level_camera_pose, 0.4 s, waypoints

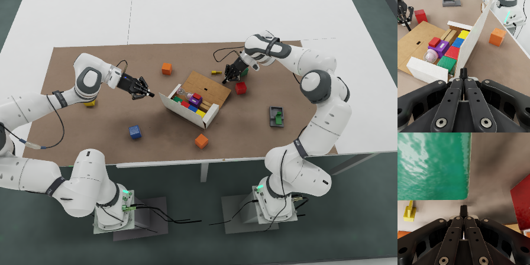R 158 1093 848, -60 74 -30, 44 0 -90, 0. L -224 947 654, 82 55 -14, -17 0 -99, 1. Camera 1111, 1 90 43, 100 -1 0
R539773462440574470544500410000 L444737413582555486483500401001

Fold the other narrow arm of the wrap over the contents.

R539773462440574470545500410000 L453746427583554487485500401000
